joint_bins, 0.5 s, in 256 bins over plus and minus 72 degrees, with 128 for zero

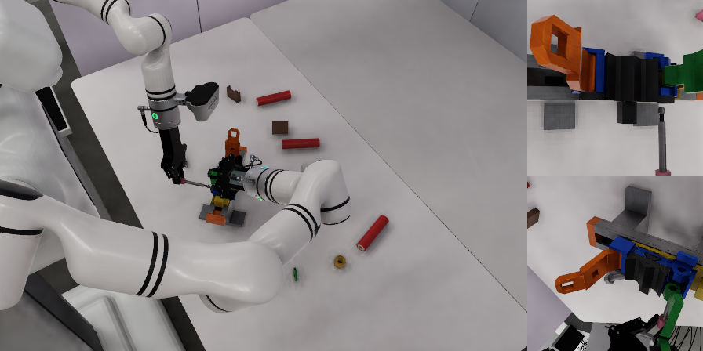R joints 49 94 -118 -47 -65 -80 -143, 305 -24 170, -24 77 -59, -59 -60 -54, 8. L joints -51 -88 140 89 100 66 -196, 248 64 92, -13 -31 -94, -67 -67 31, 14. Camera 115 -540 935, 29 50 -82, 86 -51 0

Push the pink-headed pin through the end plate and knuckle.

128 131 128 134 127 128 123 0 128 128 128 128 128 128 128 0
